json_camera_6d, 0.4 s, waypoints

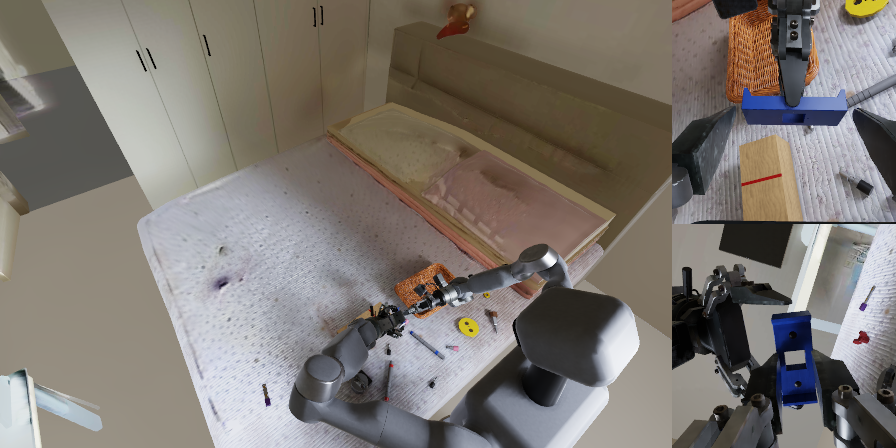R 254 354 1368, -90 29 -33, -21 38 90, 23. L 243 357 1359, 56 1 83, 39 88 -27, 77. Camera 1495, 0 -69 -73
{"right": {"position": [0.254, 0.354, 1.368], "rotation": [-0.389, -0.879, 0.277, -0.208, 0.377, 0.903], "gripper": 0.023}, "left": {"position": [0.243, 0.357, 1.359], "rotation": [0.734, -0.476, -0.485, 0.390, 0.879, -0.274], "gripper": 0.077}}

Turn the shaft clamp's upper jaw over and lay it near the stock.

{"right": {"position": [0.254, 0.354, 1.368], "rotation": [-0.389, -0.878, 0.278, -0.208, 0.378, 0.902], "gripper": 0.004}, "left": {"position": [0.246, 0.357, 1.363], "rotation": [0.739, -0.475, -0.479, 0.387, 0.880, -0.276], "gripper": 0.042}}
